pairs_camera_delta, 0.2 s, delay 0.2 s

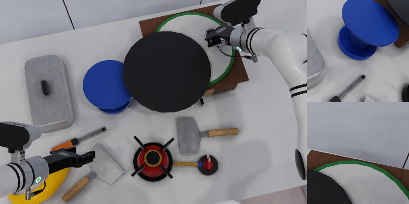R 151 -183 1005, -35 -25 90, 84 -51 18, 0. L -175 124 924, 46 -11 88, 89 10 -45, 51. Camera 1024, 0 -33 -94

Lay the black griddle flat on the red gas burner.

R: position x=+41 y=-37 z=+13 rotation rx=+0.5 ry=-0.2 rz=+0.2 | L: position x=+23 y=-17 z=+0 rotation rx=-0.3 ry=+7.6 rz=-10.3 grip=+1
